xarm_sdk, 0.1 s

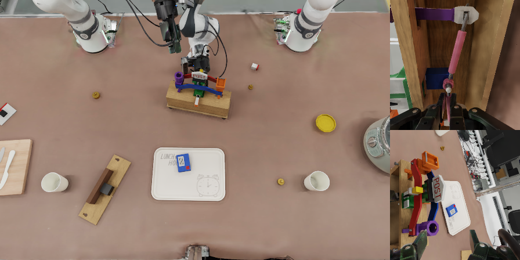R 282 -73 302, 80 20 -56, 60 -23 77, 60. L 339 46 71, 99 13 -11, -10 -4 -99, 8. Camera 852 20 1050, -33 -2 -94, -1 100 -2
right.set_servo_cartesian([282.1, -72.7, 302.4, 126.2, -17.4, 91.5])
right.set_gripper_position(601)
left.set_servo_cartesian([339.2, 45.8, 71.3, -96.1, -1.8, -82.4])
left.set_gripper_position(79)

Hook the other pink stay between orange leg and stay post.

right.set_servo_cartesian([282.4, -72.8, 302.4, 126.2, -17.4, 91.5])
right.set_gripper_position(603)
left.set_servo_cartesian([338.7, 46.5, 70.5, -96.6, -1.7, -82.4])
left.set_gripper_position(230)
